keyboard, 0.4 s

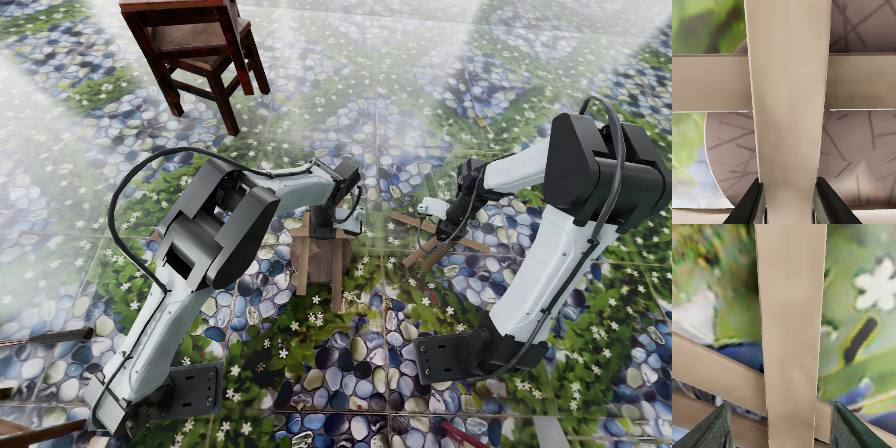R 354 692 297, 1 100 -4, 39 4 92, 49. L -1 663 276, -1 100 -1, -3 -1 -100, 24. Camera 724, 5 91 41, 100 -5 0

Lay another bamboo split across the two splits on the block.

R> f5 s1 L> f3 x24
